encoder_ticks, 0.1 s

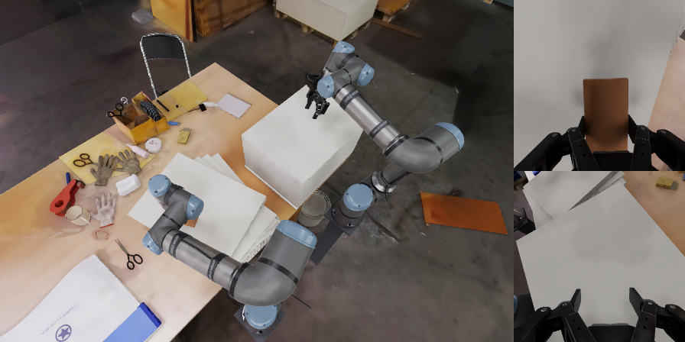R joints -101 -80 -94 -98 113 -73, 394 -426 386, 5 39 -92, 87 -46 -15, 76. L joints -76 -89 -106 -74 88 165, 492 293 221, 1 -4 -100, -48 88 -4, 62. Camera -55 401 1351, 36 -38 -85, -72 -69 0
896,1141,981,930,3337,1221,76,1183,1031,836,1205,3044,3928,62

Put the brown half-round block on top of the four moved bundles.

896,1141,981,930,3337,1221,76,1109,1002,814,1260,3043,3855,23
